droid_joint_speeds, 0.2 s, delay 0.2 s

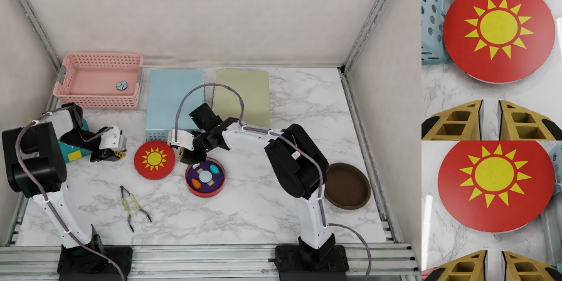R joints 42 118 78 -21 -27 -41, 315 71 54, 4 62 -78, 100 -3 3, 13. L joints 14 110 67 -54 42 109, 325 263 58, 6 -69 -73, -99 2 -11, 12. Camera -170 -2 969, 51 -2 -86, -1 -100 1

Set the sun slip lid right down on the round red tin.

[0.00, 0.00, 0.00, 0.00, 0.00, 0.00, 0.88, -0.01, 0.01, 0.00, 0.02, -0.01, -0.02, 0.87]
